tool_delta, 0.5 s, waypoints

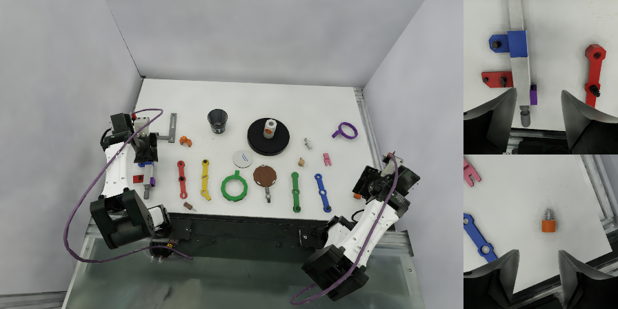R 479 806 288, 31 76 57, 88 -1 -47, 48. L -318 811 414, 0 90 43, 100 -4 7, 53. Camera 930, 0 88 47, 100 0 0

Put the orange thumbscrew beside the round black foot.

L506485500504497500499
